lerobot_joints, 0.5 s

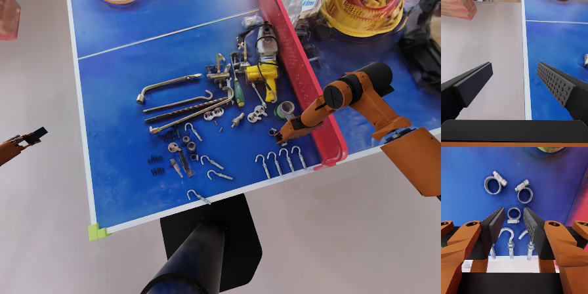R joints 105 -63 -109 -73 30 81 9, 301 -412 18, 1 0 -100, -2 -100 0, 33. L joints -79 -90 104 -101 16 46 -21, 534 384 147, 71 0 -71, 2 -100 2, 72. Torso joints 120. Base. Camera 194 -172 651, 23 -1 -97, -28 -96 -5
{"right_j1.pos": 105.1, "right_j2.pos": -63.2, "right_j3.pos": -108.6, "right_j4.pos": -73.3, "right_j5.pos": 29.7, "right_j6.pos": 81.2, "right_j7.pos": 9.4, "right_grip.pos": 45, "left_j1.pos": -78.6, "left_j2.pos": -89.9, "left_j3.pos": 103.9, "left_j4.pos": -100.5, "left_j5.pos": 15.9, "left_j6.pos": 46.1, "left_j7.pos": -20.9, "left_grip.pos": 99, "t1.pos": 120.0, "forward.pos": 0.0, "left.pos": 0.0, "turn_left.pos": 0.0}

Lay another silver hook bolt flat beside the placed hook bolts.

{"right_j1.pos": 105.1, "right_j2.pos": -61.9, "right_j3.pos": -107.2, "right_j4.pos": -80.0, "right_j5.pos": 30.5, "right_j6.pos": 87.1, "right_j7.pos": 10.9, "right_grip.pos": 37, "left_j1.pos": -78.6, "left_j2.pos": -89.9, "left_j3.pos": 103.9, "left_j4.pos": -100.5, "left_j5.pos": 15.9, "left_j6.pos": 46.1, "left_j7.pos": -20.9, "left_grip.pos": 99, "t1.pos": 120.0, "forward.pos": 0.0, "left.pos": 0.0, "turn_left.pos": 0.0}
